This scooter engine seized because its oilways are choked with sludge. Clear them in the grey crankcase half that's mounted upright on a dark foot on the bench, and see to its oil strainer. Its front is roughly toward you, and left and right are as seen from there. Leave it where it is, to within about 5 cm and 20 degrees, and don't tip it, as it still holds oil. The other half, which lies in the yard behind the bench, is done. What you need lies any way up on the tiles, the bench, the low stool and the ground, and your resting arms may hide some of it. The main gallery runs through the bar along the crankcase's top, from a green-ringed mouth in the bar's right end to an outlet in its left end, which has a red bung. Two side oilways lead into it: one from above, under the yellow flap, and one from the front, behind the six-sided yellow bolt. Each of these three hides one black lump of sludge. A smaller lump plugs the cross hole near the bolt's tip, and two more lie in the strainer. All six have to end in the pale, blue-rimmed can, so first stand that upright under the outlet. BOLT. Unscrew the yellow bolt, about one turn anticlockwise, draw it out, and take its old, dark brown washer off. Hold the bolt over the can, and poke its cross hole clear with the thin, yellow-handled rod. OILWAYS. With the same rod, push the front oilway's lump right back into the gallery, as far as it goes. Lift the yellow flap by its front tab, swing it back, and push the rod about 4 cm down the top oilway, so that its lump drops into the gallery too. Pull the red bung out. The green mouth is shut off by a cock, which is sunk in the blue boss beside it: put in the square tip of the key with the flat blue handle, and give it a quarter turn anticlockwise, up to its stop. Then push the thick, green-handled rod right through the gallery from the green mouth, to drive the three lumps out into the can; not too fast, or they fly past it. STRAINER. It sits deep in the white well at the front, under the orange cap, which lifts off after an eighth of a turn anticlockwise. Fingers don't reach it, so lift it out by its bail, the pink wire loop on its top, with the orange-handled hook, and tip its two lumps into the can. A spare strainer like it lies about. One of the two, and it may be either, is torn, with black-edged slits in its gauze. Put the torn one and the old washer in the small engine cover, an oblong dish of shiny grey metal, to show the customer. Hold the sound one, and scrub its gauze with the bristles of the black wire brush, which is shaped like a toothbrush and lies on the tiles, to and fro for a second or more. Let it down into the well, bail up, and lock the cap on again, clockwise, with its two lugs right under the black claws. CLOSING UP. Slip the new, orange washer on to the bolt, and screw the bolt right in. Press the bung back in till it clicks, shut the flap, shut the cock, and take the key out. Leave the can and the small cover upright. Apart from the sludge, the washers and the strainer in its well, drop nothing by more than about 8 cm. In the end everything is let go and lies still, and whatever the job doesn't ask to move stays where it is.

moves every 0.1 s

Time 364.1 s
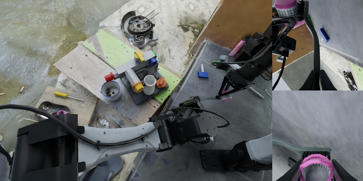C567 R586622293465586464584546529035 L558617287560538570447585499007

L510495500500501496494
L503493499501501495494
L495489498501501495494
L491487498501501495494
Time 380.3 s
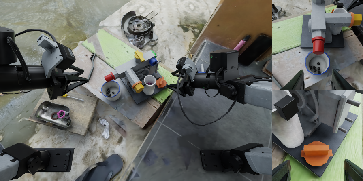C567 R536623309425558532541501591065 L461589295567563540551499414034

R499498500 L501499499
R499498500
hold
hold
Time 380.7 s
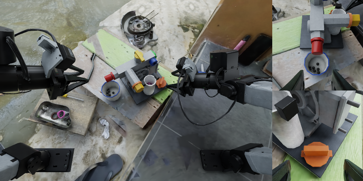C567 R536623309425558532540501592065 L461589294568562539551499414034

hold
R496497509504502500500
R493495518508503501500
R489500519507504501500
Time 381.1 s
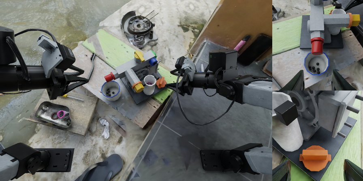C567 R534623311424556534539498592065 L461589294568562539551499414034

R487504517505504500500
R486510511501504500500
R486513507498503500500
R490514505497503500500
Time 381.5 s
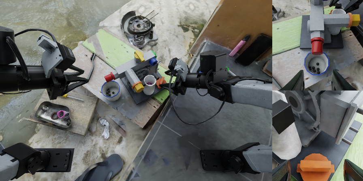C567 R529627312424556533539498592065 L461589294568562539551499414034

R493514504497503499500
R496510504498503499500
R498508504498503499500
R500504504499503499500
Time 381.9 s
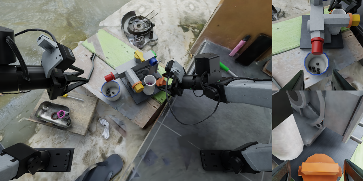C567 R528631311424557531538501592065 L461589294568562539551499414034

R501502504500503499500
R501500504500503499500
R501500504500503499500
R501501504500503499500
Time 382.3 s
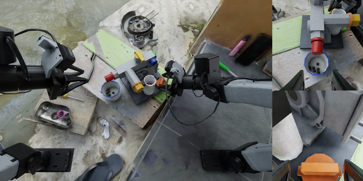C567 R528631312424558531539501592065 L461589294568562539551499414034

R501501504500503499500
R501500503
R500500502
hold
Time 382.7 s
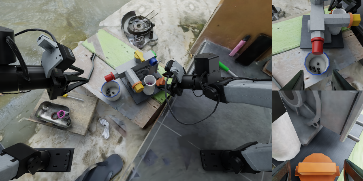C567 R528631312426558533541500591065 L461589295567563539551500414034

hold
R500499501500500501460
R500500501500500501460
R500500501500500500460
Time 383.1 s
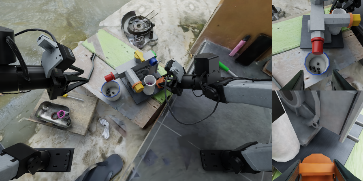C567 R528631313426558533541501591039 L461589295567563539551500414034

R500500500500500500461
R500500500500500500461
R500500500500500500461
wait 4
R503502493495500499490
R506504486491499497490
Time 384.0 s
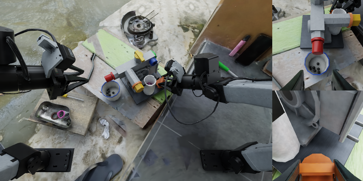C567 R528631313426558533541501591039 L461589295567563539551500414034

R508495481489499496490
R510486476487498496490
R509476476490496497490
R507469481493494499490
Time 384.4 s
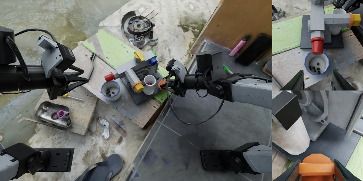C567 R529627308427563527540507591039 L461589295567563539551500414034

R505468483495493500490
R506469484495492500490
R505471483495492499490
R505471483496491499490
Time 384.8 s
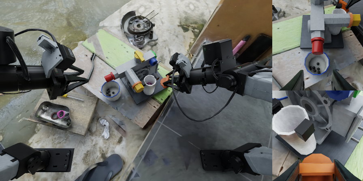C567 R530617307427564522536509593039 L461589295567563539551500414034

R505470483497491499490
R504470484497491499490
R502468491500493498490
R500466497503495498490
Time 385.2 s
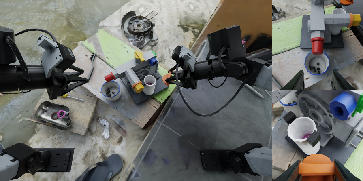C567 R530609306427566518530509595039 L461589295567563539551500414034

R489471502506498497490
R479477505507501496490
R471486499505500496490
R469491497502500497490
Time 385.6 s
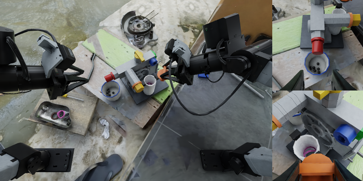C567 R523602306428566519527502596039 L461589295567563539551500414034

R472498497500500497490
R474502497499500497490
R482506498499500496490
R490506500499500497490
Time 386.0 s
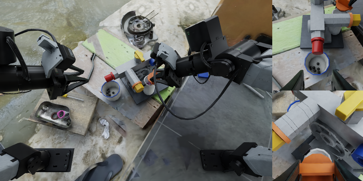C567 R515604304430569516525503597039 L461589295567563539551500414034

R496505502
R498503502500501498490
R498500501
hold
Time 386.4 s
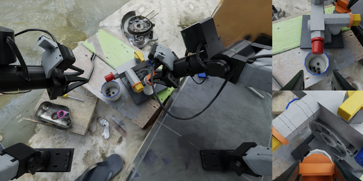C567 R514606304431571516525503597039 L461589295567563539551500414034

hold
hold
hold
hold
hold
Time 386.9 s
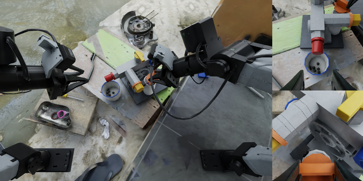C567 R514606305432571517526502597039 L461589295567563539551500414034

hold
hold
hold
hold
R498499501501499502490
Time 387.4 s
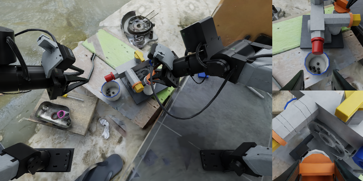C567 R514606305432571517526502597039 L461589295567563539551500414034

R496497503503499504490
R496497504503499504490
R496499504503499505490
R498504502502499504490
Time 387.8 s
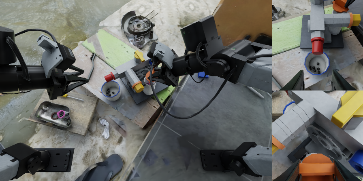C567 R513605306430569519526500597039 L461589295567563539551500414034

R500508500501499503490
R501511498
R501511498499500502490
R500510499
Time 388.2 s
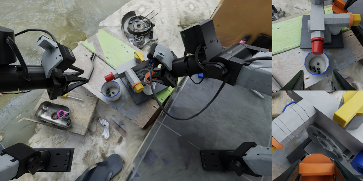C567 R513606306429568519526500597039 L461589295567563539551500414034

R500510499
R498509499499499502490
R497508499
R497506499500499503490
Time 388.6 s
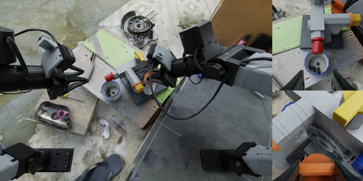C567 R512607306429568519526500597039 L461589295567563539551500414034

R497505498500499504490
R497505497500498504490
R498505497500498504490
R499505496500498504490
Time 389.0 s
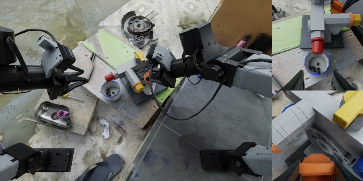C567 R511607307427566519525500597039 L461589295567563539551500414034

R500505496500499505490
R501505497500499505490
R503505496499499504490
R503505495499499503490
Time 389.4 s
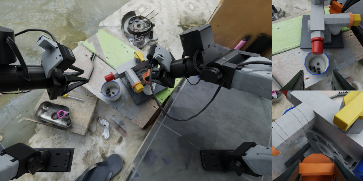C567 R511607307425563520525499597039 L461589295567563539551500414034

R504505495499499503490
R504505494499500504490
R504505494499500503490
R503505494498499502490
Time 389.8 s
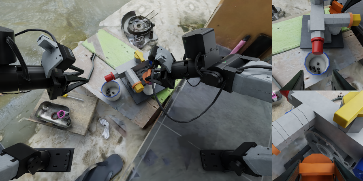C567 R511608307422559521525498597039 L461589295567563539551500414034

R504505494497499502490
R504506493497499502490
R504507493497500501490
R504508493497500500490
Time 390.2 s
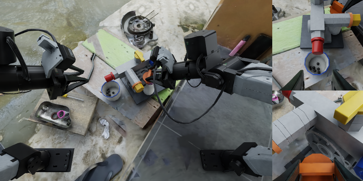C567 R511608306421557521525499597039 L461589295567563539551500414034

R505508494497500500490
R506510494496500500490
R506511493496500500490
R506511494496501499490
